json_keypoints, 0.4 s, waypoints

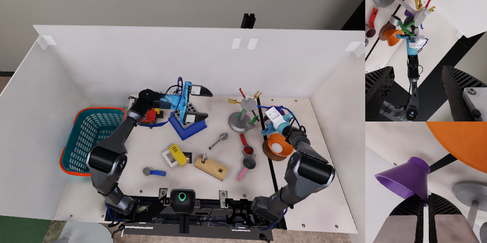R 446 -390 237, 77 7 -63, -44 77 -46, 5. L 359 -47 450, 15 -95 -27, 62 -12 78, 74. Camera -89 29 1077, 50 3 -86, 4 -100 -1
{"right": {"points": [353.7, -398.6, 312.5, 452.0, -400.0, 242.5, 440.7, -380.5, 230.9]}, "left": {"points": [340.2, 66.9, 482.6, 387.4, -52.9, 486.4, 329.8, -41.3, 413.5]}}

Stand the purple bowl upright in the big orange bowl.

{"right": {"points": [298.6, -353.6, 360.6, 394.3, -386.7, 295.5, 393.0, -368.4, 287.4]}, "left": {"points": [340.4, 66.8, 482.7, 387.9, -53.0, 486.8, 329.7, -41.3, 413.2]}}
